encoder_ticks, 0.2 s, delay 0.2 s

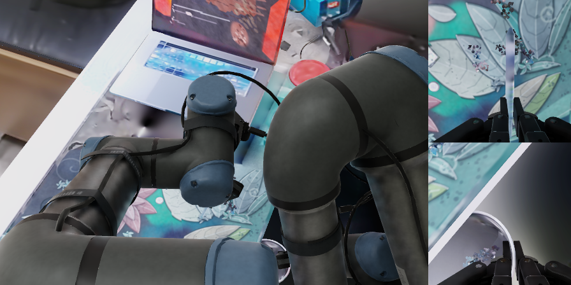R joints -68 -134 -162 61 98 15, 358 -158 -46, 45 34 -83, 21 -94 -27, 6. L joints -100 -98 -120 -51 91 22, 439 -9 82, 1 1 -100, -54 -84 -2, 8. Camera -106 61 982, 60 -9 -79, -14 -99 0
1275,518,200,2736,3166,2224,6,906,934,684,1462,3087,2295,8

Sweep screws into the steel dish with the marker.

1275,518,200,2736,3166,2224,0,924,921,715,1443,3086,2313,0
